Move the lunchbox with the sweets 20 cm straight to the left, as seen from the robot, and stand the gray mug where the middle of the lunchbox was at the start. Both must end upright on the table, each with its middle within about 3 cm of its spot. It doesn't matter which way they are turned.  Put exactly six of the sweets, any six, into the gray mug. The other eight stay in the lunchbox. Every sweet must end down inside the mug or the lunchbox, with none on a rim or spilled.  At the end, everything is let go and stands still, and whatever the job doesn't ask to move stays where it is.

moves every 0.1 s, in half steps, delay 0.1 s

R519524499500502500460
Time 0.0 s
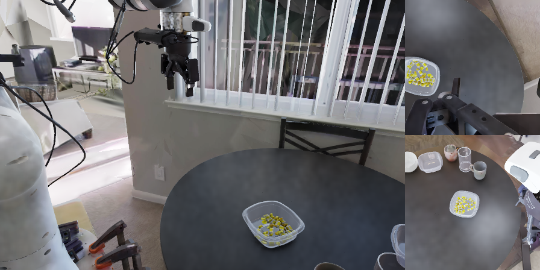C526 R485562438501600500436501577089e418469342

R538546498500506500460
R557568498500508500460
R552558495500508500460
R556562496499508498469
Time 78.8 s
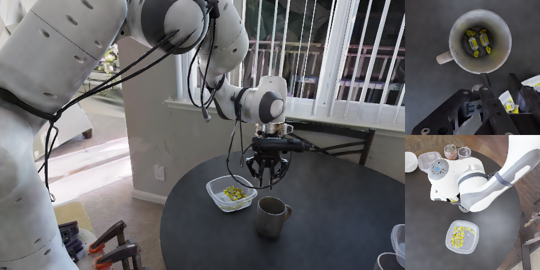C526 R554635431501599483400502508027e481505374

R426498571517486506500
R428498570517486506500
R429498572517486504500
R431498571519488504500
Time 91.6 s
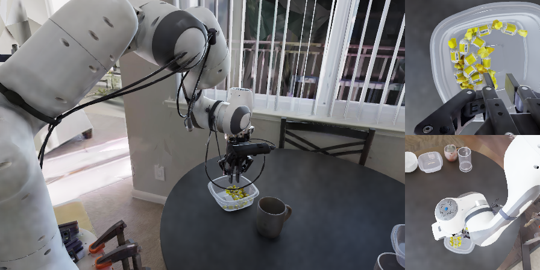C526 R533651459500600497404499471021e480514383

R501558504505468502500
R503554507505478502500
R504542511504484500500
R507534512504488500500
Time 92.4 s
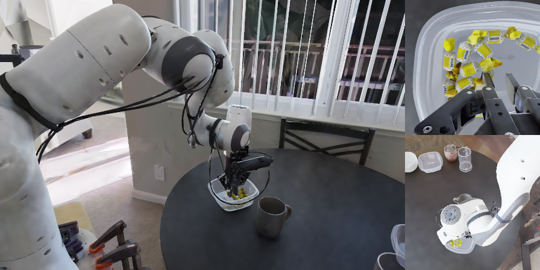C526 R532664458499600498411498454021e484523384

R508518510
R508518510
R505518509
R505518507
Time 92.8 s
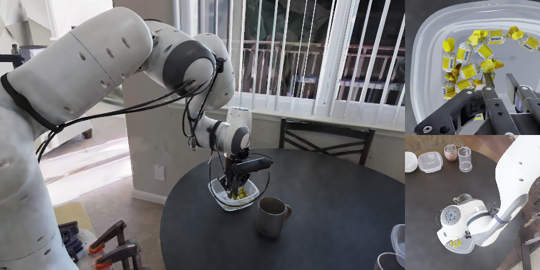C526 R533666458499600498411498454021e484525385

R504518505
R502518506
R502518506
R502518506
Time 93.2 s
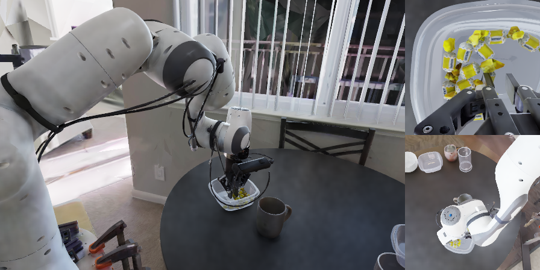C526 R533666459499600498411499454021e485525385

R502518506
R501518504
R501518504
R500518504
R500518504
R500518504
R500518504
R500518504
R500518504504498500479
R500518504504498500479
R499518503503498501482
R493518498501498502492
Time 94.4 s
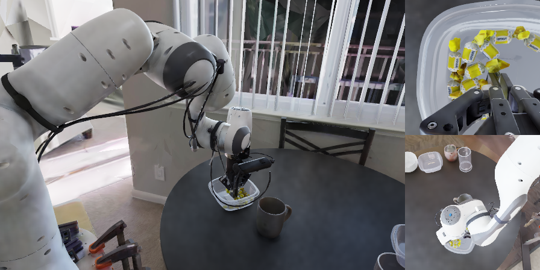C526 R534666460500600499411500454005e485525385

R490518495
R490518495
R490518495
R490518495
R490518495
R490518495
R490518495
R490518495
R490518495
R490518495
R490518495
R490500495499498503521
R490484495499498503521
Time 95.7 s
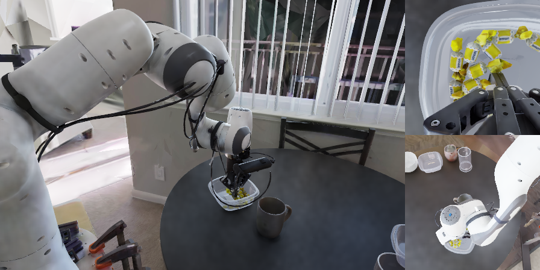C526 R535666460501600500411500454002e485526385

R488450496499504503518
R489416493499508503509
R488378492499516503500
R486348486499522503500
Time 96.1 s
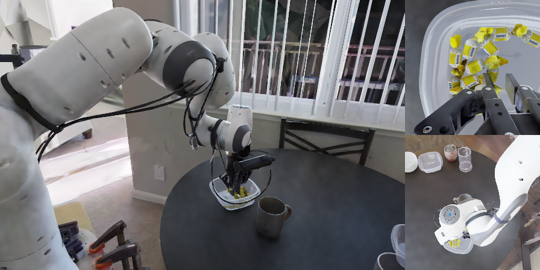C526 R535662461501600500411501455022e484523384

R475346501498522505500
R465354515498520505500
R461398510496514506500
R463440499496510506500
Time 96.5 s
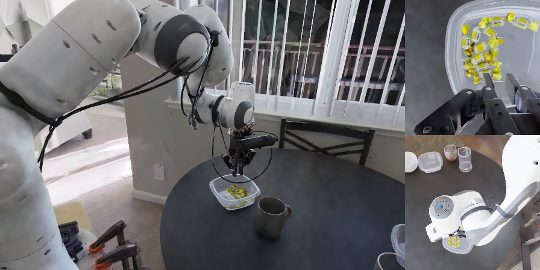C526 R536643465502600501407502463022e481514382

R470472488496506506500
R474486482498506505500
R478486483498504505500
R481484484498504505500
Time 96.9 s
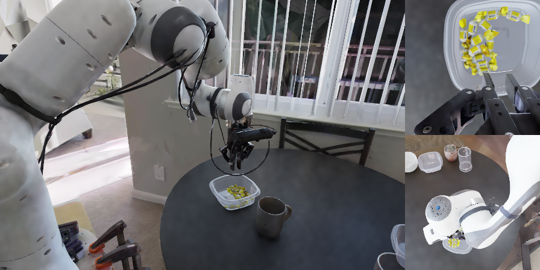C526 R535640467502600500407501464022e479511382

R482482486500504504500
R482482486500504504500
R482482486500504504500
R482482486500504504500
R482482486500504504500
R484482487
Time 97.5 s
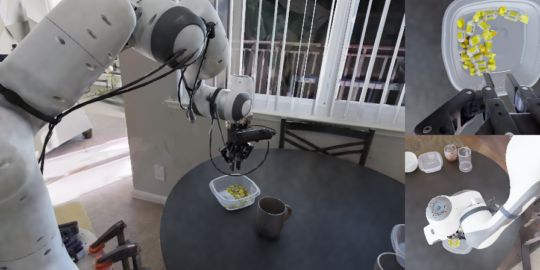C526 R534640466501600500406501465022e479511382

R489482487
R490486491
R493492494
R492496497
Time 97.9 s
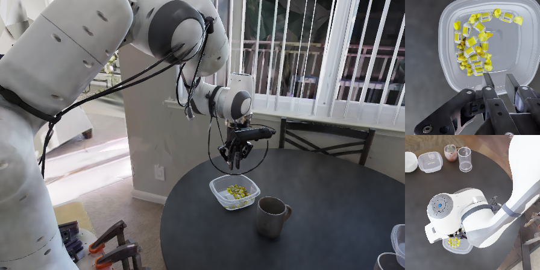C526 R533638465500600500406500465022e478509381

R495496498
R496496500
R496496500
R496496500
R496496500
R496496500
R496496500
R497496499
R497496499
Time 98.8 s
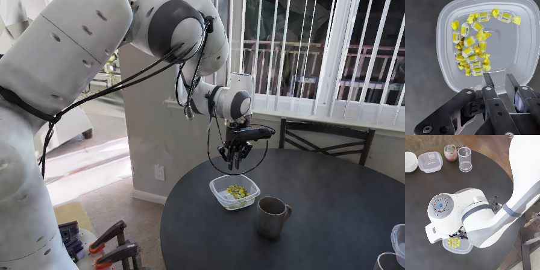C526 R532638465500600500406500465022e478509381

hold
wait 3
R506528493500498500500
R512558487500494500500
R519584482500492500500
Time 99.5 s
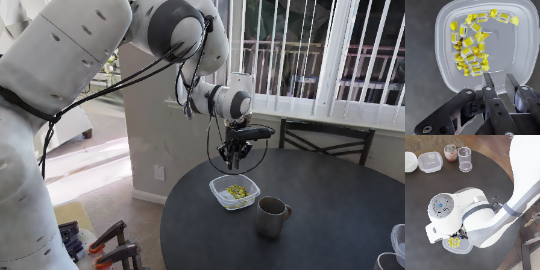C526 R532639464499600499406499466022e479509381

R524584489501490497500
R525594497503490497500
R527594505502490495500
R528592511502488495500
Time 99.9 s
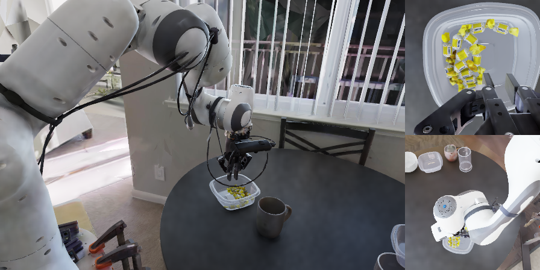C526 R531649460497600498406496465022e481513381

R531584514503488492500
R532572518503490492500
R531562518503490492500
R529554519503490492500
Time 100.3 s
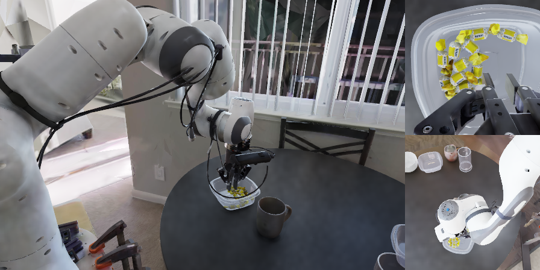C526 R532658459496600499407496464022e484519382

R529548519501492491500
R527544520501492491500
R527542520501492491500
R527542520503492490500
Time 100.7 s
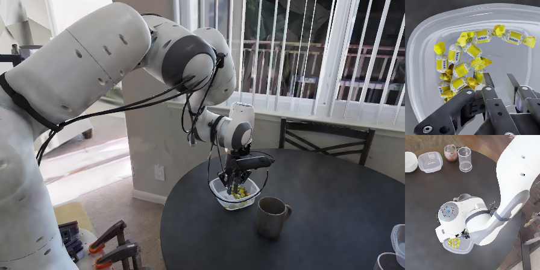C526 R532662459496600499407495463022e484523383

R526542518503492490500
R525540516501492491500
R525534514501492491500
R525528516501492491500
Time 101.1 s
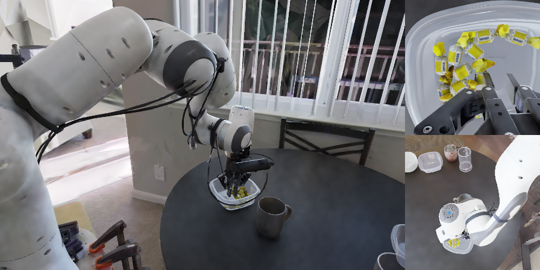C526 R532665459496600499407496463022e485524384

R525524516501492491500
R525522516501492491500
R523522515501492491500
R523522515501492491500
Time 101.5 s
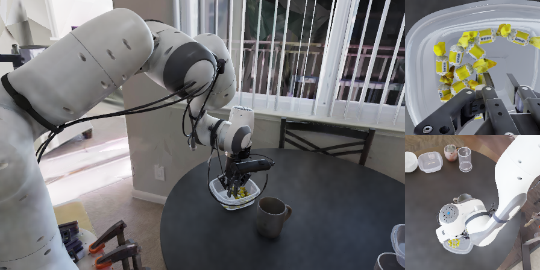C526 R532665459496600499407496463022e485525384

R522524513501492491500
R522524513501492491500
R524524512501492491500
R522522513501492491500
R522522513501492491500
R523522515502492493500
R523522515502492493500
R522522513502492493479
R522524513502492493479
R522524513502492493482
R522524513502492493492
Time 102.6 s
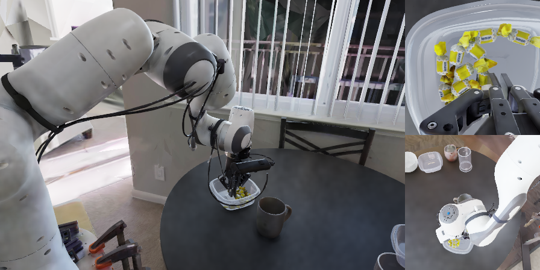C526 R532665459496600499407496463000e485525384

R522524513502492493500
R522522513502492493500
R519522512502494493500
R512516510500496496500
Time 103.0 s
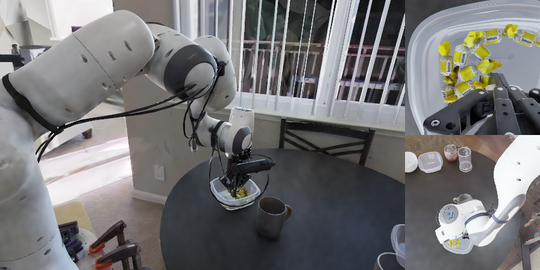C526 R534667460497600499408497462000e485526385

R510510509
R509506507
R508504505
R508504503
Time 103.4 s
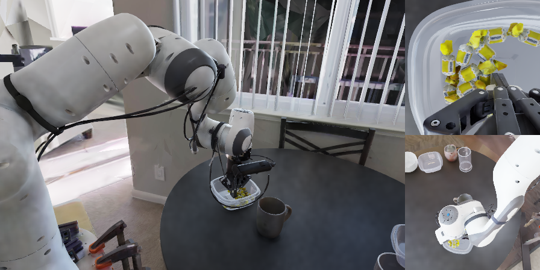C526 R534668461498600500408498461000e485528385

R508504503
R507504502
R505504502
R503504501
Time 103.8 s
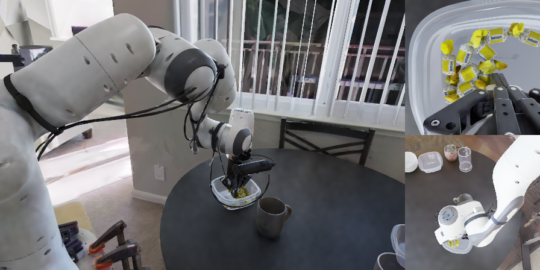C526 R535668461499600499408498460000e485528386

R503504501
R503504501
R503504501
R503504501
R503504501
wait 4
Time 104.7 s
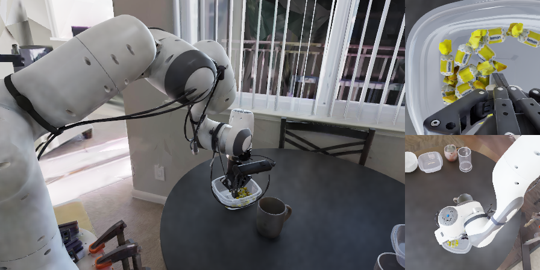C526 R535668461499600499408499460000e485529386

hold
hold
hold
R490468495500502500536
R478438493500502500536
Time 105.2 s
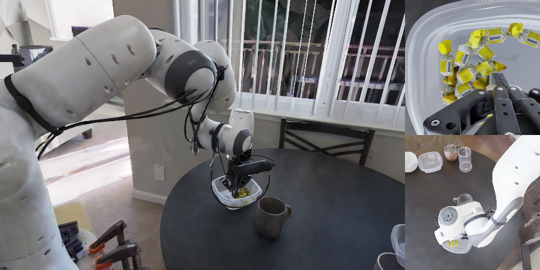C526 R535668461499600499408499460002e485528386

R476428492500520500533
R472426489500536500524
R469432486499548503515
R468440484497554503506
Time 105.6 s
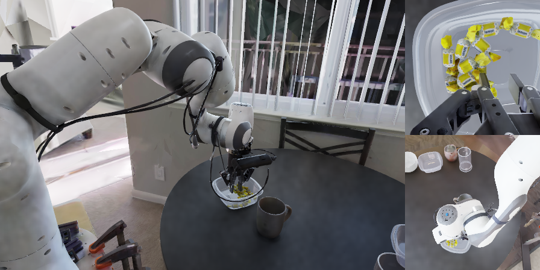C526 R536662463501600501405501468034e484524385

R470446484497558503500
R472448483497560503500
R473448485498560505500
R473448485498560505500
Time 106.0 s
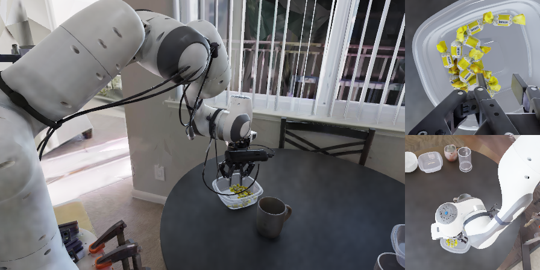C526 R535656464502600501400502493037e481519386

R474450488496560506500
R472452489496562506500
R468454495496562506500
R468458499496562506500
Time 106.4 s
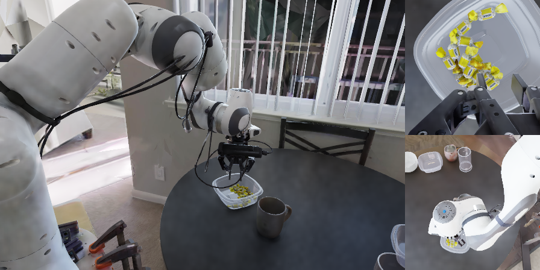C526 R535650466502600502402502522037e478516387

R467464504494560507500
R467468508494560507500
R471472513497560508500
R472476517497562508500
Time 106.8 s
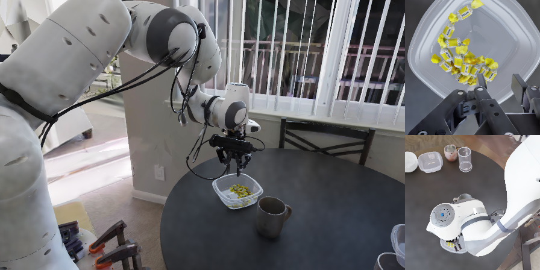C526 R533647469502600501412501548037e474514390

R475480518497562508500
R476482520496562506500
R479486512496544506500
R479490512497542508500
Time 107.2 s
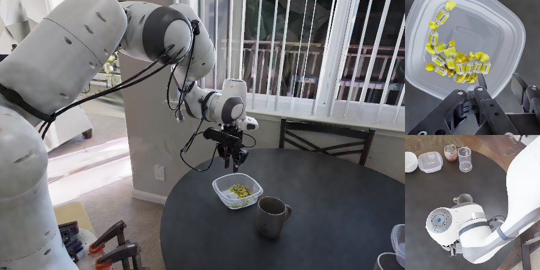C526 R531644474503600501428501570037e471514393

R480494510497540508500
R484496508497540508500
R485498506497530508500
R483500506497530508500
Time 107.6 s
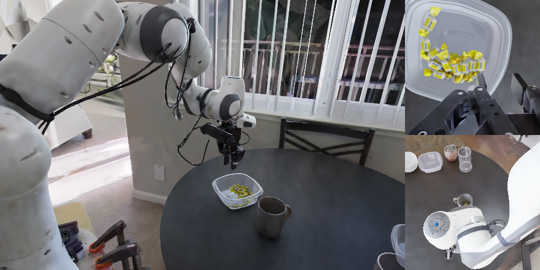C526 R530643476503600501441501580037e469514395

R484502508497532508500
R482500509497534508500
R483500511497532508500
R482502505497524508500
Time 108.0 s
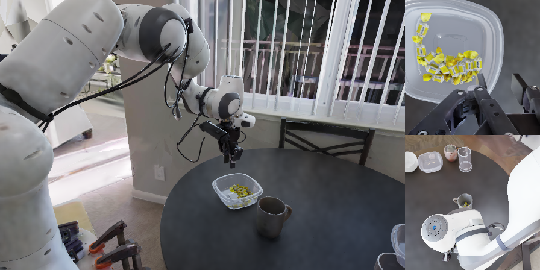C526 R530643479503600501451501587037e468515396

R485502499497518508500
R487502494497512508500
R486502492497510510500
R486502492497510510500
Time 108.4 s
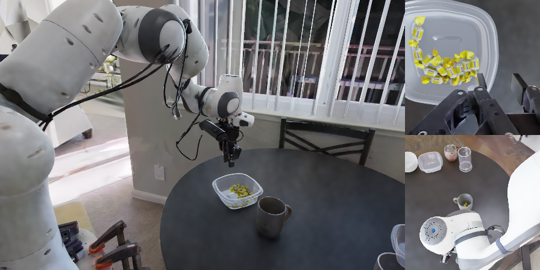C526 R529643480503600501456501590037e468516397

R486502492497510510500
R486502492497508508500
R486502492497508508500
R486502492497508508500
R486502492497508508500
R486502492497508508500
R486502490497508508500
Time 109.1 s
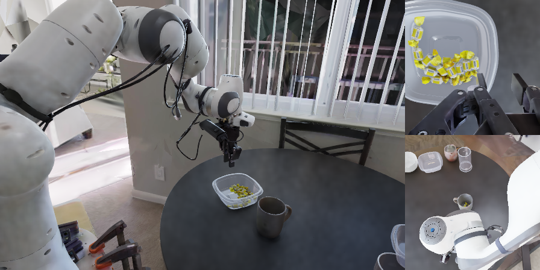C526 R529643480503600500456501590037e468516397

R487502494498506507500
R492500497500504504500
R493500498
R495500498
